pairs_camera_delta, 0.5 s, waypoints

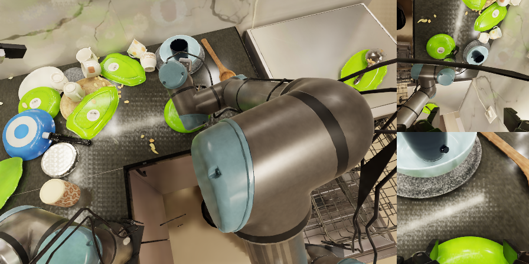R -32 -159 905, 13 -1 99, 99 12 -12, 88. L -271 -155 322, 50 -24 83, -48 -87 4, 88. Camera 771, -6 -41 -91

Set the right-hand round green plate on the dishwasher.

R: position x=-16 y=+38 z=-15 rotation rx=-0.8 ry=-4.0 rz=-8.7 grip=-1 | L: position x=+0 y=+0 z=+0
